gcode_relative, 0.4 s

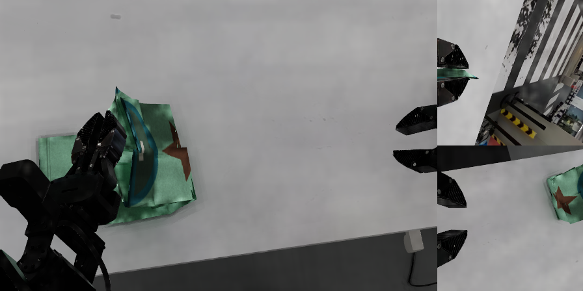R 364 -314 166, 21 53 -82, 93 -37 0, 31. L 450 117 221, 87 -28 -41, -8 -89 44, 11. Camera 139 8 1161, 26 -4 -96, -17 -99 0

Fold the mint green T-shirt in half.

T1 G91 G1 X0.0 Y0.0 Z0.0 A0.0 B0.0 C0.0 S32.0
T2 G91 G1 X1.2 Y49.9 Z-25.3 A-8.2 B0.5 C0.9 S0.0
